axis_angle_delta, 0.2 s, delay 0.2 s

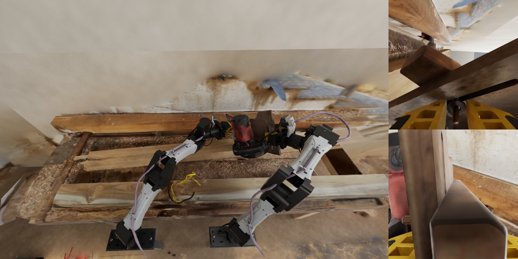R 370 -415 304, 72 59 -37, 60 -79 -8, 32. L 491 -271 198, 33 -94 -8, 7 -6 100, 17. Camera -61 -54 871, 63 -1 -78, -3 -100 0

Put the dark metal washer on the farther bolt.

right position: 0.2 0.7 -0.1; rotation: 0.61 0.75 0.25 2.0; gripper: 0.0
left position: 0.0 -0.3 0.0; rotation: -0.06 -0.06 1.00 3.9; gripper: 0.0
